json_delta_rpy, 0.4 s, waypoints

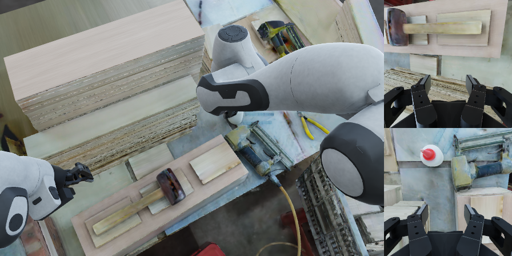R 649 -189 224, 0 -1 -100, -98 -21 0, 55. L 493 269 269, 14 -31 -94, -24 91 -34, 55. Camera 156 48 1097, 45 -13 -88, -27 -96 0

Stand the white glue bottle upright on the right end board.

{"right": {"position": {"x": 60.9, "y": -85.4, "z": -6.5}, "rotation": {"roll": 0.4, "pitch": 0.0, "yaw": -1.0}}, "left": {"rotation": {"roll": 0.1, "pitch": 0.1, "yaw": 0.1}}}
